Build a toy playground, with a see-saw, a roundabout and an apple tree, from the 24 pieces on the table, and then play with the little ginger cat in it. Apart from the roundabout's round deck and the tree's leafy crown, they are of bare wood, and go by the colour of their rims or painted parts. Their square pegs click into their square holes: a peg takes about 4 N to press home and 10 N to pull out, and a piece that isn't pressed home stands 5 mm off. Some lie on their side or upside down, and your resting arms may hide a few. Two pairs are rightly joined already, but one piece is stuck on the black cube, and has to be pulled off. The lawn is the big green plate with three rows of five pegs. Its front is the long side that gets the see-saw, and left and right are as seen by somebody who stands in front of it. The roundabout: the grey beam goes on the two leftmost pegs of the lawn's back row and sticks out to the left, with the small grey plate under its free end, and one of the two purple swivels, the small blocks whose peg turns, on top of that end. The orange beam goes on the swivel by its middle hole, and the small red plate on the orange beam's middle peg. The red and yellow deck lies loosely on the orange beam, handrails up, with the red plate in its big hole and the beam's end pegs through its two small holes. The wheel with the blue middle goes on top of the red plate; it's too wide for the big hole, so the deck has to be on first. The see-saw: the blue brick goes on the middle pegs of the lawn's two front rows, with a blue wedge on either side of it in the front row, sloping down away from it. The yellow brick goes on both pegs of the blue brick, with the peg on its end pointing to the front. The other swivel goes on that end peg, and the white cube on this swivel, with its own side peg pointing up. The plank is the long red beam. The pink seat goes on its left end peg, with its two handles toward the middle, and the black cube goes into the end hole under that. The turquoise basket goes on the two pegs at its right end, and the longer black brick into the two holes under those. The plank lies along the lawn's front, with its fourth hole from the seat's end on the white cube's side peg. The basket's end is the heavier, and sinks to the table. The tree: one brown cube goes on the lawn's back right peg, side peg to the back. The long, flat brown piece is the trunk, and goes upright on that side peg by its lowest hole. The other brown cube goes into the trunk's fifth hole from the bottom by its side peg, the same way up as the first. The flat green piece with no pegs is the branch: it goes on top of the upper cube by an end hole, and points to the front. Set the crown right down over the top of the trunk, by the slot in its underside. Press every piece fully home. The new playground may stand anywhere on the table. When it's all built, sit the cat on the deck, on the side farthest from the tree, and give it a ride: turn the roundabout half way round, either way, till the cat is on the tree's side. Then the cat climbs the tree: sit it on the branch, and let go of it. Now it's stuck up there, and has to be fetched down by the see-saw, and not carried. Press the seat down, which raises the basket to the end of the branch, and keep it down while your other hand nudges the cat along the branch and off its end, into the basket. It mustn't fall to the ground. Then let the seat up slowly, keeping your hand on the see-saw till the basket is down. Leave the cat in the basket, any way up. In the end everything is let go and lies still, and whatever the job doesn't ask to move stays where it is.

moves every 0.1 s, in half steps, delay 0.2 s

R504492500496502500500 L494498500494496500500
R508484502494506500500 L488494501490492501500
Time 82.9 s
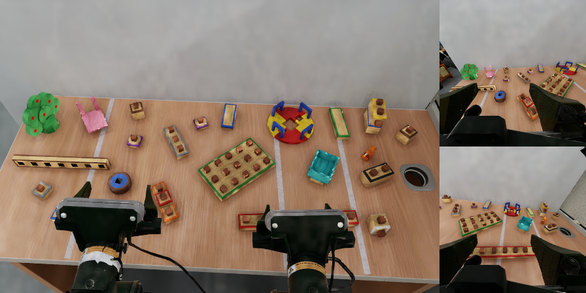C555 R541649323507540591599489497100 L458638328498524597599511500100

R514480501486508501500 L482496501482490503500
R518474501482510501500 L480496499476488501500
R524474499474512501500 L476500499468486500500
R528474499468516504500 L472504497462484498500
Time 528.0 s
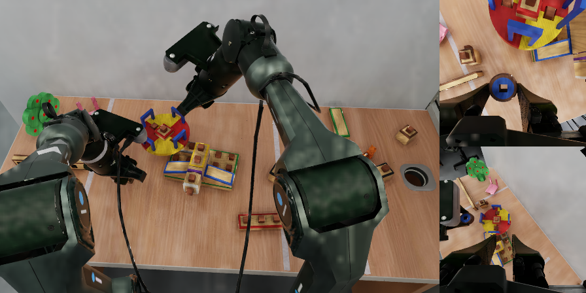C555 R495624371462586534560495580027 L451660350509597524589502455051

R581510450509504478500 L531420520509528512490
R568514460507504482500 L523434519508520508490
R566522466507506482500 L519442521508514506490
R568530466507508482500 L517446523508510506490
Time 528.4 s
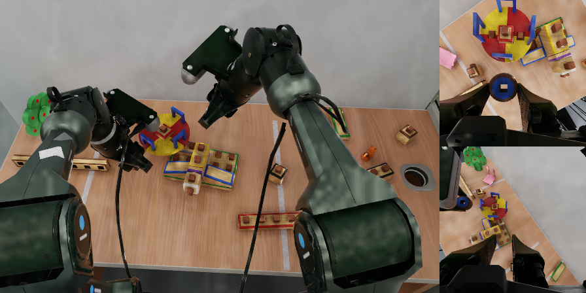C555 R507622363472588539560484579027 L457648353509596525580508441051

R574536460507510480500 L520446529508508504490
R555528473505508484500 L511460519506504504490
R551534475505508486500 L517462527506502500490
R553542471505510486500 L526460539506502498490
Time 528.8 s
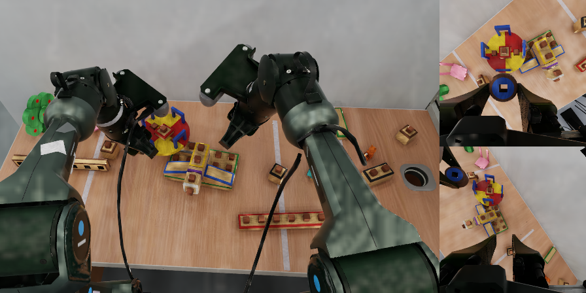C555 R517626356482589543561476576027 L461640358510595530576512437051

R554546469503510486500 L528458545506500498490
R549554473503510488500 L531462548506498496490
R541558478503508490500 L531470550504496494490
R527564485502506494500 L526486547500496492490
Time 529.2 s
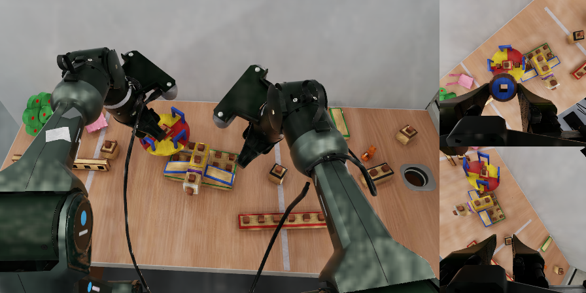C555 R524632351490589545562470573027 L466635366512594533575513436051

R518566491 L522498543498494492490
R510546497 L518514533494494492490
R506526502 L513526525490494495490
R504512502 L507536516488494497490
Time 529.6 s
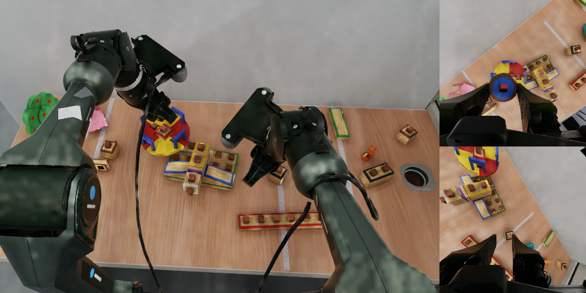C555 R528641349494589546562468571027 L470635373515593533576510436051

R504510502 L502538508486494497490
R504510500 L500534502488496499490
R504510500 L500526502490496499490
R502510500 L498514500494496498490
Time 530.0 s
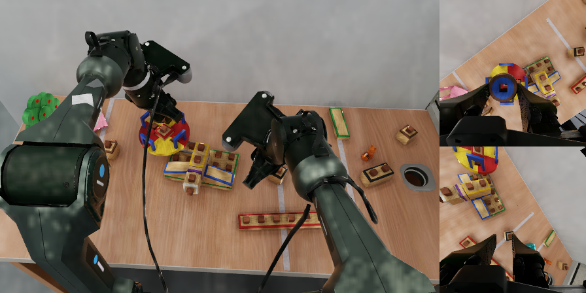C555 R528641349494588546563467571027 L472642375515596525577504437051

R502508500 L498510500
R502506500 L498508498496496498490
L496510498496496500490
L496514496494496500490
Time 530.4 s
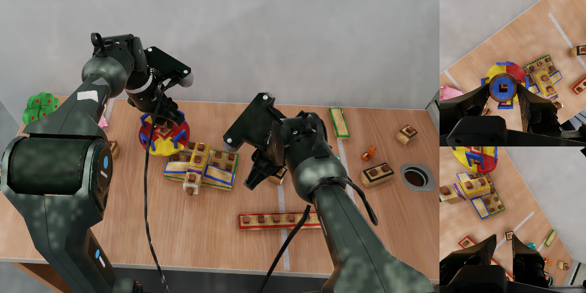C555 R528642349494588546563467570027 L472645375516596522578502437051

L496516496494498500490
L496514496494498500490
L496508496
L496502496
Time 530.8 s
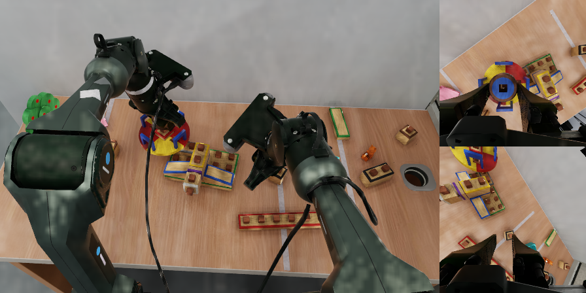C555 R528642349494589546563467571027 L472648375515597520578500437051

L496500496
L496498496
L496498496
L496498496
L496498496
L496498498
hold
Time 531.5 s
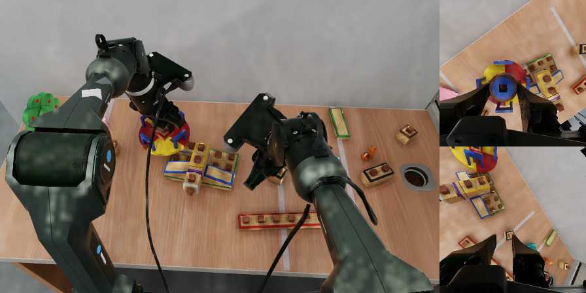C555 R528642349494589546563467571027 L472648375515597519578500438051

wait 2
L496500498502500502490
L492504498502500504490
L492506500
L494508504
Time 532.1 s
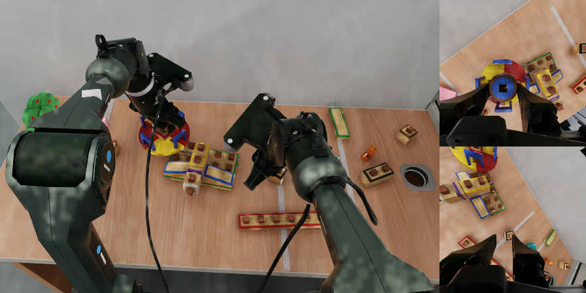C555 R528642349494589546563468571027 L472649374515597518578499438051

L496506506
L496502508
L496500508
L496498508
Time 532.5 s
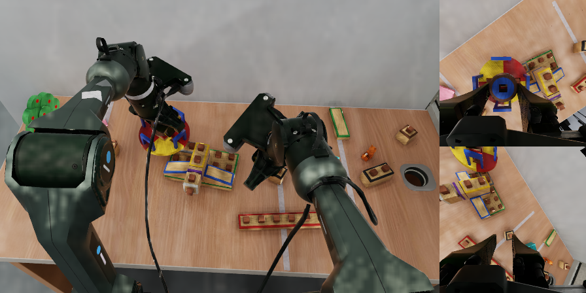C555 R528642349494589546563468571027 L471650373515597517578499438051

L496498508
L496498508
L498498508
L498498504
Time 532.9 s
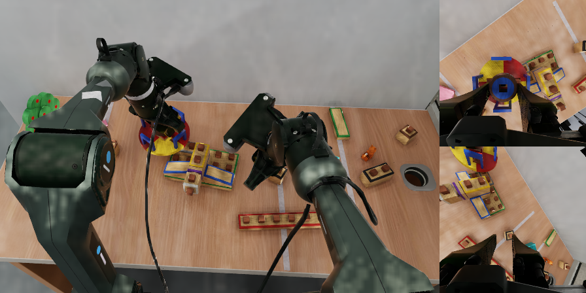C555 R528642349494589546563468571027 L471650374514597518578500438051

hold
hold
hold
L500502500
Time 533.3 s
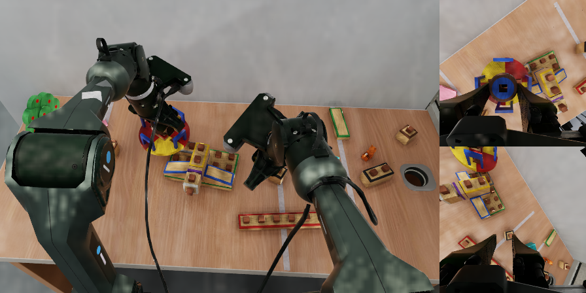C555 R528642349494589546563468571027 L471650374514597519578501438051

L500506502
L500508502
L500510500
L500514500
L500518500
L500514500
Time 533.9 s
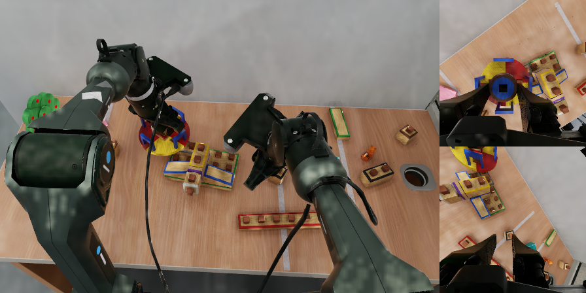C555 R528642349494589546563468571027 L471651374514597520578501438051

L500512500
L500510500
L500510500
L500510500
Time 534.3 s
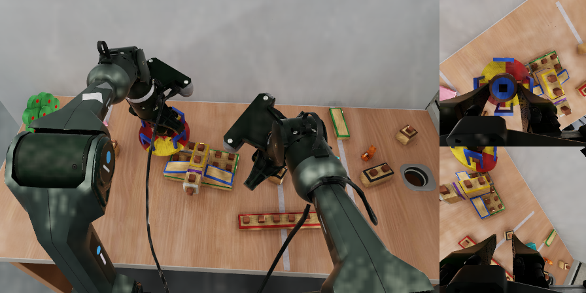C555 R528642349494589546563468571027 L471652375514597520579502438051

L500510500
L500508500
L500506500
hold
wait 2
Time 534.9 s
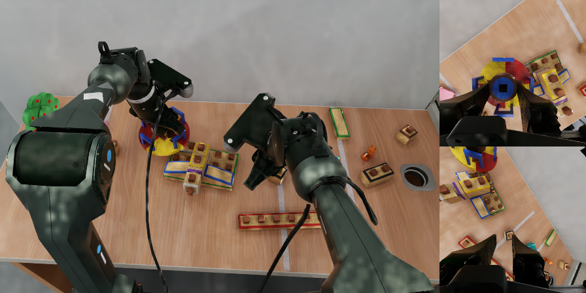C555 R528642349494589546563468571027 L471653375514597519578501438051

L500510494496500502490
L497520488490500503490
L497528484488502503490
L495534478486502505490
L495532478486502505490
L495530476486502503490
L495528476486502503490
L495528476486502503490
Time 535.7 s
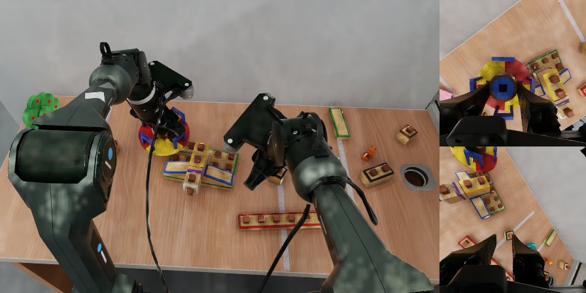C555 R528642349494589546563468571027 L471654375514597518578501438051

L495528476486502503490
L495528476486502503490
L497514486492500502490
L500500496500500500490
L502502498
L502504500502500500490
L500506500
L500506500
L500504500
L500504500
L500506500
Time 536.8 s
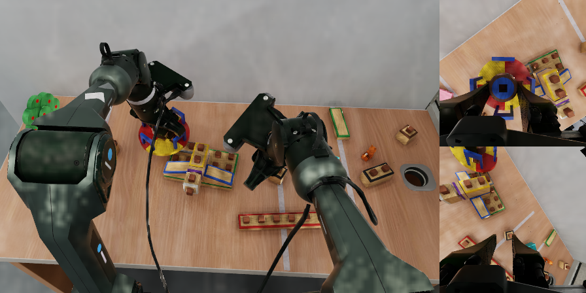C555 R528642349494589546563468571027 L471654374514597519578501438051

L500504500
L500504500
L500504500
L500504500
hold
L500504500
hold
L500504500
L500502500
L500498500
L500498500498500500516
L500500500498500500516
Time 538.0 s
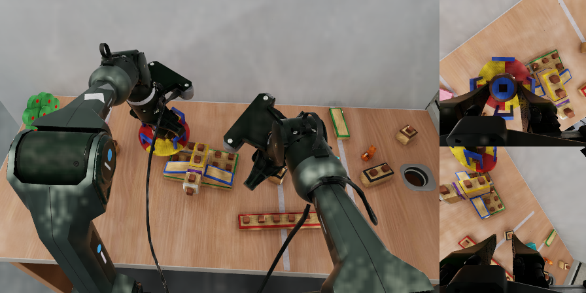C555 R528642349494589546563468571027 L471654374514597519578501438051

L500500500498500500513
L500494498
L500490498
L500490500
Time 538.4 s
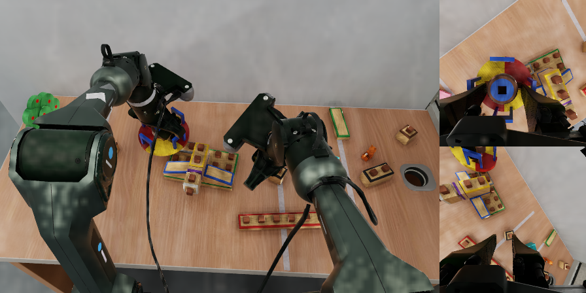C555 R528642349494589546563467571027 L471655374514597518578501438065

L500490500
L500490500
L496468494
L491448488
L489438487
L487442485502498502500
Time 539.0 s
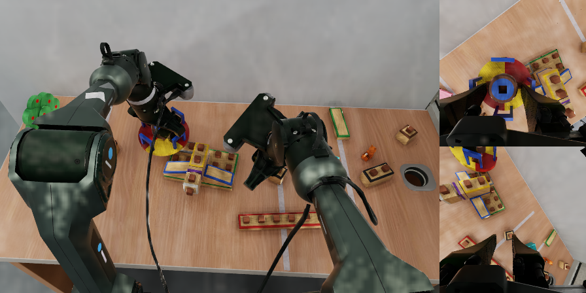C555 R528642349494589546563467571027 L471652374514597519578501438065

L481446489508496502489
L476448493512492501489
L460448498514484501493
L448452501512478503500
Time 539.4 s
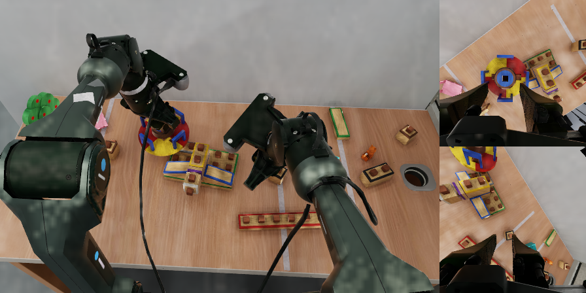C555 R528642349494589546563467571027 L468643372513597522579503438055

L434462501508472504500
L426472502506470506500
L420490502500468504500
L418504502496468504500
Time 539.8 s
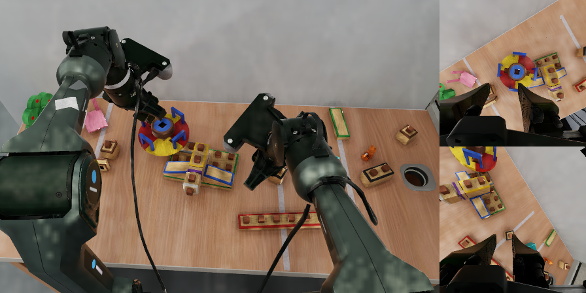C555 R528642349494589546563467571027 L459636373507596528586508449054

L422524500490468505500
L426544500484470503500
L436564497478474501500
L444574497476476499500
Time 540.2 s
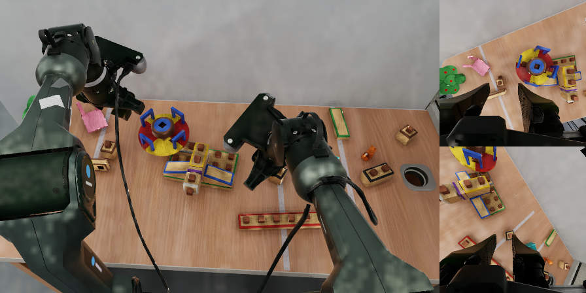C555 R528642349494589546563467571027 L446638373500596526593510464054

L464558496480484499500
L476556495482488497500
L484552495484492497500
L486552495484492497500
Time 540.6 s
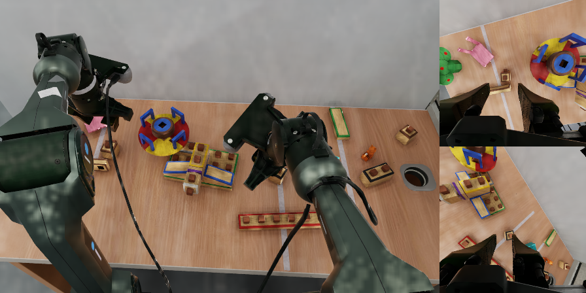C555 R528642349494589546563467571027 L439648372498599515596506472054

L488548495484494497500
L492536496488494499500
L494530496490496499500
L496526496492496498500
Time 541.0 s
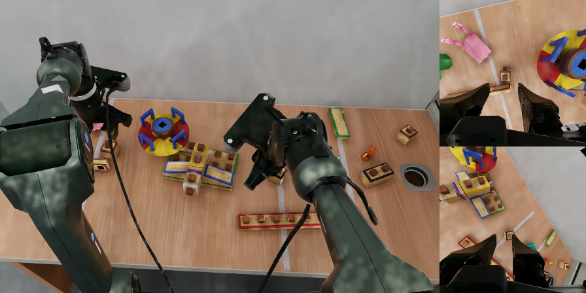C555 R528642349494589546563467571027 L437655371500600507597502475054

L496524496492498498500
L496524494492498498500
L496524496494498498500
L498524494494498498500
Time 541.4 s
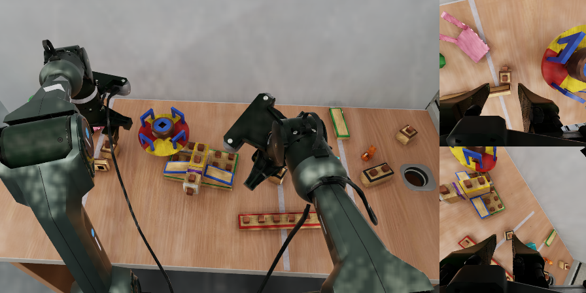C555 R528642349494589546563468571027 L437658371500600504597501475054

L498520496494498498500
L500516496
L500512496
L498508498
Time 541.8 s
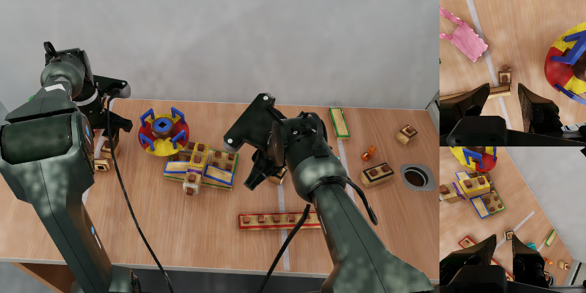C555 R528642349494589546563468571027 L437660370501600502597500476054

L498508498
L498508498
L500506498
hold
hold
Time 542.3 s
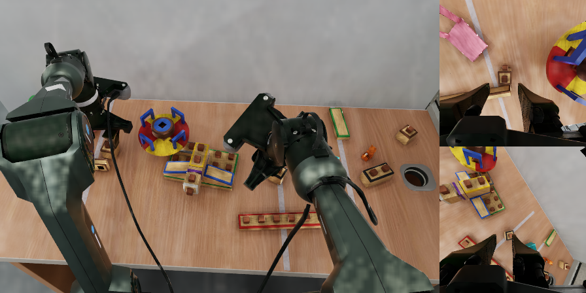C555 R528642349494589546563468571027 L437661370501600501597499476054

hold
L500518500
L498530500
L500534498
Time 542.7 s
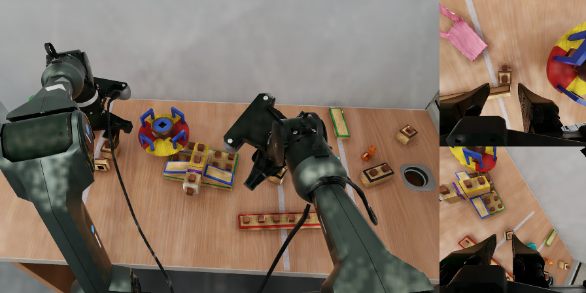C555 R528642349494589546563467571027 L437661370501600501597499476054

L498532502
L498526504
L498522504
L498522504
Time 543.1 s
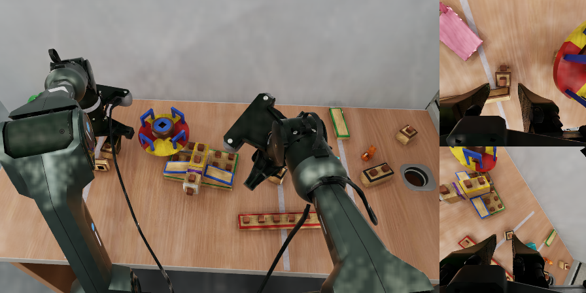C555 R528642349494589546563467571027 L437667369501600499597498477054

L500518502
L500516502
L500518502
L500516504
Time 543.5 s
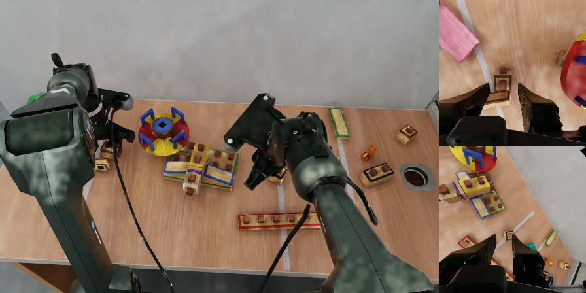C555 R528642349494589546563467571027 L437669369501600499597499477054

L500512504
L500506502
L500502502502500502460
L500502502502500502460
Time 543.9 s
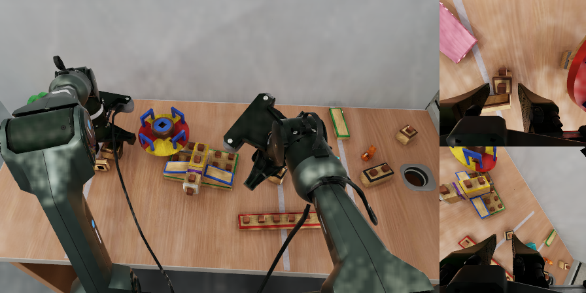C555 R528642349494589546563467571027 L437671370501600499597499477054

L500500502502500502461
L500500502502500502470
L500500502502500500470
L498500502500500500470
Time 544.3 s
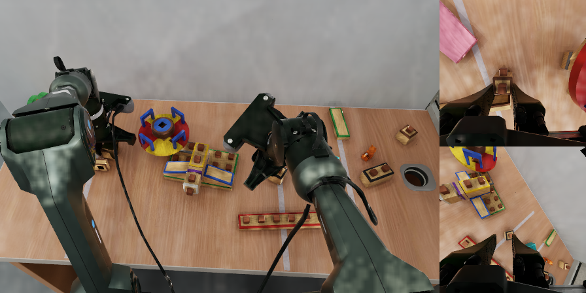C555 R528642349494589546563467571027 L436671370501600500597499477031

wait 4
R498490492502500500500 L500482500
R495482482504498500500 L500464500
R495476476506496500500 L500458500504500502490
R495474472506496500500 L502454498506500502490
R496476470506496500500 L500448500510498501490
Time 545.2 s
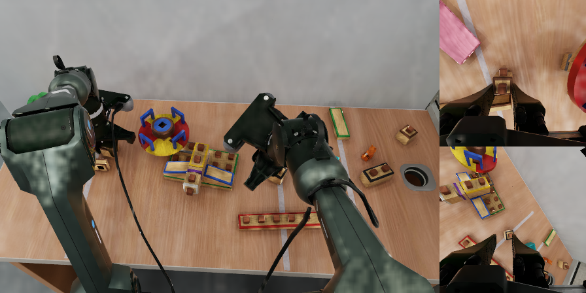C555 R528640348494588548563466570027 L436669371500600501597500477031

R496476470506496500500 L502444498510498501490
R496472464508496500500 L504428498516498503490
R496468458510496501500 L508412498520496505490
R498476466508496500500 L508426498518496503490
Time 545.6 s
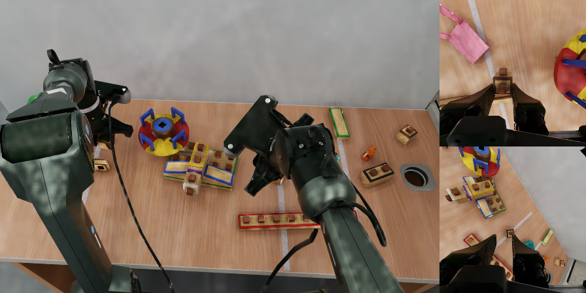C555 R528636344493585551562464569027 L436662372498600508597504477031

R500470454510496501500 L518426495516496501490
R497462438514494501500 L528424495518498501490
R498462432516494501500 L546422496518498499490
R499468436516494501500 L556424501518498499490
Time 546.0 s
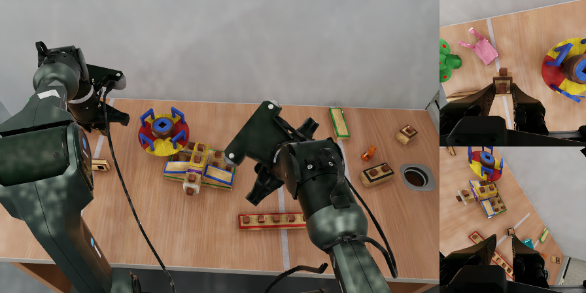C555 R528631337491582557562459567027 L436649372495598519598509480031

R502484458508498502500 L570438502514500495490
R501492478 L580446504512500493490
R499498490 L570456504510500493490
R500500494 L574462502508500492490
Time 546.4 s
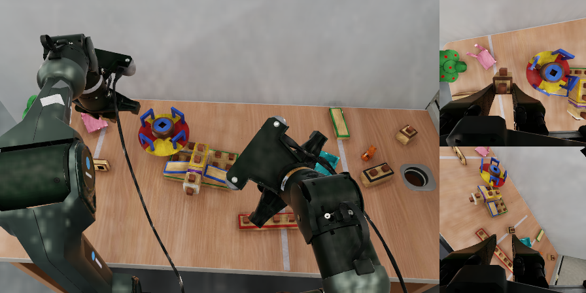C555 R528627330489577563560455566027 L446640374496596528598510481031

R500498494 L580464502505500490490
R502498494 L590466501505500490490
R502500496 L594468499503500488490
L596474495501500488490
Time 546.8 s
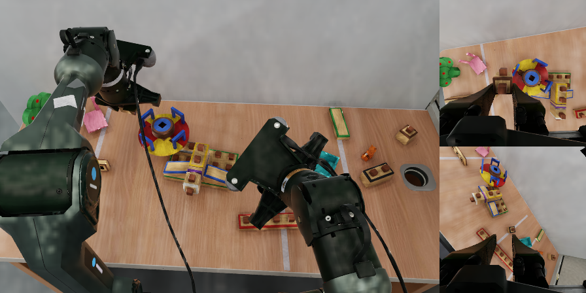C555 R528627329489577563561455566027 L458636375499595532598507480031

L594476491499500488490
L595482487497500488490
L597486485497500488490
L597492483495500488490
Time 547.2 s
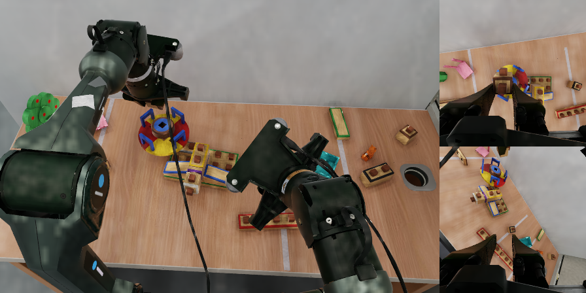C555 R528627329489577563561455566027 L472633375504594533598503480031

L595500481491500490490
L593506477489500491490
L589510475490500493490
L587518471488500495490
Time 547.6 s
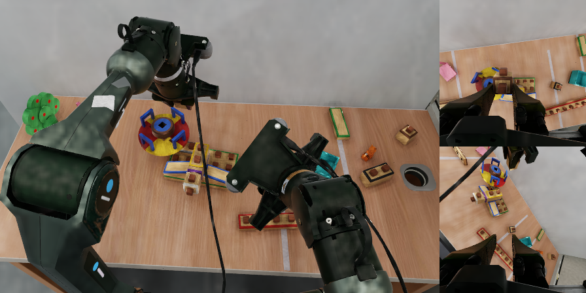C555 R528627329489577563560455566027 L488633374509595531598498479031

L585524472486500495490
L561520477486500497490
L553530477484500499490
L549540475482500501490
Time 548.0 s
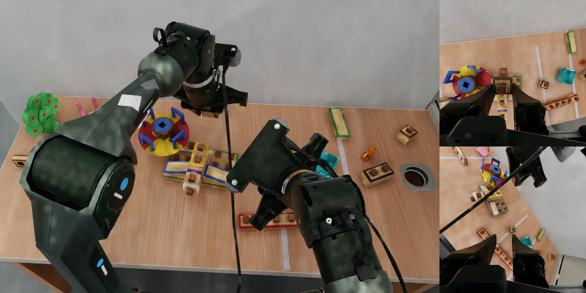C555 R528627329489577563560455566027 L500637370511596526597495478031

L547558474478500505490
L541570474476500507490
L529554478480498505490
L519548481482498505490
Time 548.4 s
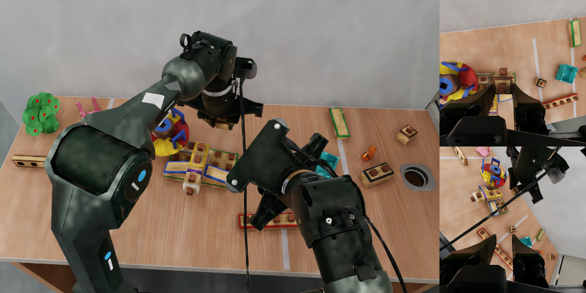C555 R528627329489577563560455566027 L507646368508598516598496478031

L513544483484498505490
L511540483484500505490
L509536483486500505490
L509528483488500505490
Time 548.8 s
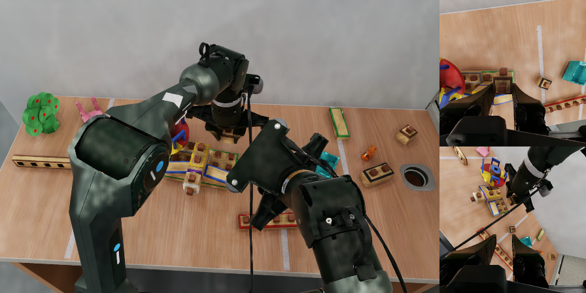C555 R528627329489577563560455566027 L508654367504600509598498479031

L509520485490498503490
L507516486490498503490
L505514488490500503490
L505514488492500502490
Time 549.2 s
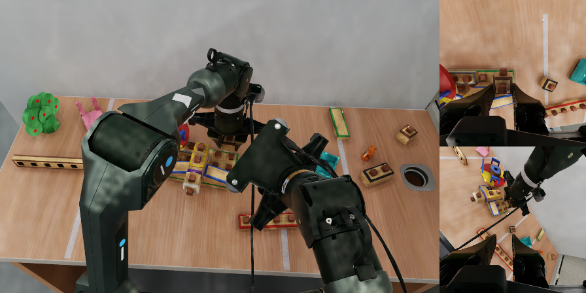C555 R528627329489577563560455566027 L509659366502600505598499479031

L507514488492500502490
L507512486492500500490
L505506488494500500490
L505500490
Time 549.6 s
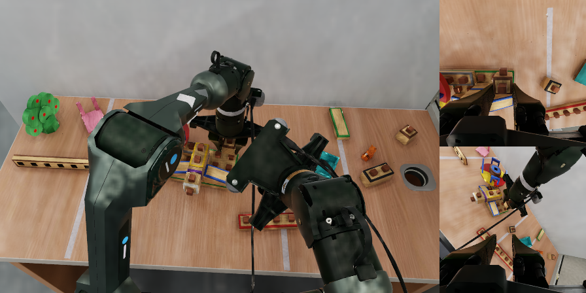C555 R528627329489577563560455566027 L509662365500600502598500479031

L505498490
L505498490
L505498490
L505498490
L504498492
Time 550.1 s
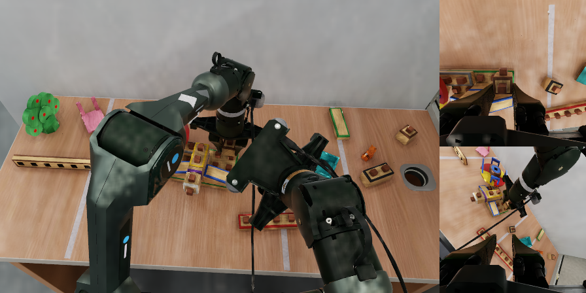C555 R528627329489577563560455566027 L509662365500600502598500479031

L502498496
hold
hold
hold
